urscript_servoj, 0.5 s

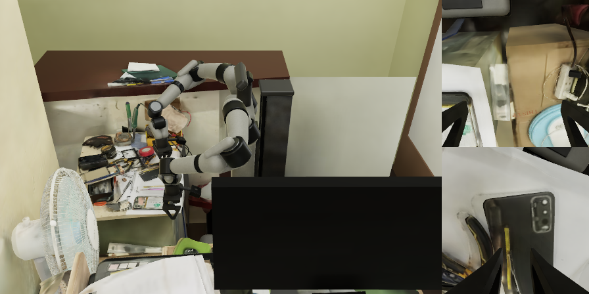R joints -66 47 -74 -108 -48 -57 -58, 383 -93 47, 0 0 -100, -41 91 0, 26. L joints -65 85 -77 -124 -53 -51 -46, 310 251 63, 0 1 -100, 3 100 1, 89. Torso joints 520. Base. Camera 151 1549 1245, -2 -83 -56, -100 2 0
servoj([-1.1517, 0.8265, -1.2922, -1.8847, -0.8386, -0.9894, -1.0096]) # right
rq_move(181) # right
servoj([-1.1347, 1.4901, -1.3479, -2.1672, -0.9275, -0.8926, -0.8023]) # left
rq_move(3) # left
set_torso([0.520])
set_base([0.000, 0.000, 0.0000])

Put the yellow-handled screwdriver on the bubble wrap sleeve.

servoj([-1.1266, 0.8325, -1.2830, -1.8724, -0.8814, -1.0031, -0.9841]) # right
rq_move(177) # right
set_base([0.000, 0.000, 0.0001])
